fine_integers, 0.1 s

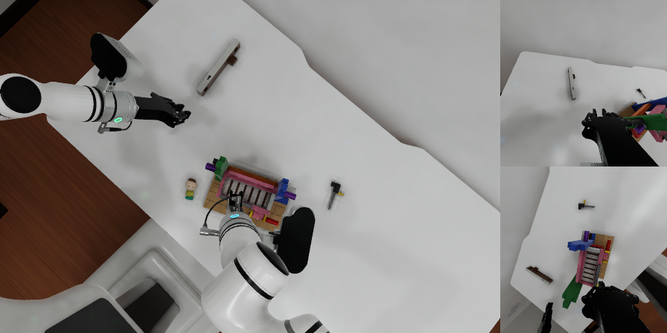R 296 17 170, 10 26 -96, -80 -55 -23, 0. L 372 240 141, 50 -25 -83, -6 -96 26, 20. Camera 319 -14 843, 9 9 -99, 68 -73 0
29561,1660,16974,-25443,13008,472,0,37234,23967,14106,27752,159,7553,2002

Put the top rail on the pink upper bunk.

30185,-1292,17007,-25780,11680,59,0,38025,24481,12898,27912,454,8426,2052
